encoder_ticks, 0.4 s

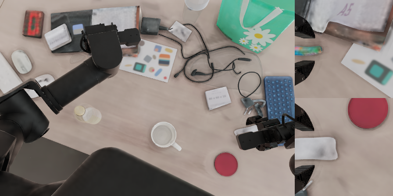R joints 0 -53 27 -97 48 -10 69, 302 -345 33, 0 -1 -100, 82 57 -1, 69. L joints -18 23 -38 -84 -71 68 -93, 366 289 49, -9 15 -98, -82 -57 -1, 47. Camera 151 23 940, 16 6 -99, 34 -94 0
2047,1448,2358,941,2599,1930,2828,69,1838,2313,1614,1088,1242,2819,992,47

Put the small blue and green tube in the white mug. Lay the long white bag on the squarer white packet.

2050,1467,2371,952,2617,1936,2815,68,1849,2294,1623,1111,1262,2807,1034,46
